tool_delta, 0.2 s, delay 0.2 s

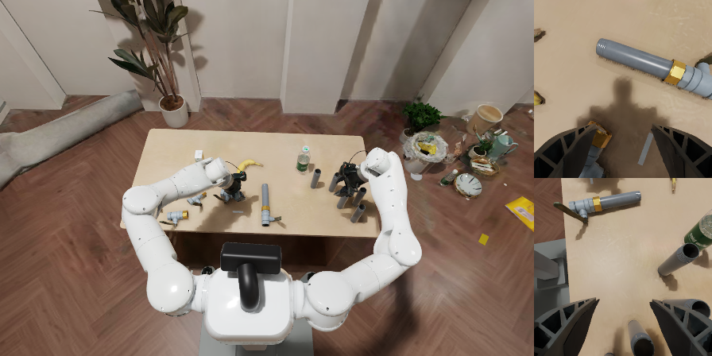R 323 1069 632, -44 89 11, 22 -1 97, 53. L -93 1181 664, 37 92 13, 39 -2 -92, 55. Camera 1273, 2 84 54, 100 -2 0

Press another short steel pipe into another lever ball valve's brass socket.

R472519494501472497499 L470465491488497532501
